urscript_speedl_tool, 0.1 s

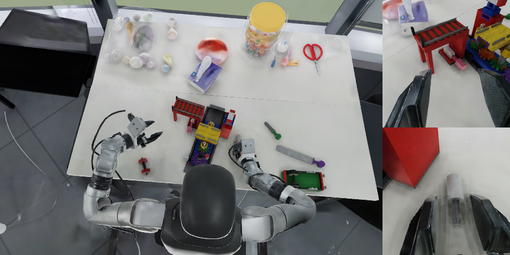R 212 978 346, -10 50 86, 99 0 11, 33. L -110 835 348, 73 38 56, 61 0 -79, 45. Camera 993, 2 92 39, 100 -2 0

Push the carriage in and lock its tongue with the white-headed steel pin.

speedl(in_tool([0.002, 0.008, 0.021, 0.00, 0.00, 0.00]), a=5) # right
rq_move(157) # right
speedl(in_tool([0.000, 0.000, 0.000, 0.00, 0.00, 0.00]), a=5) # left
rq_move(118) # left
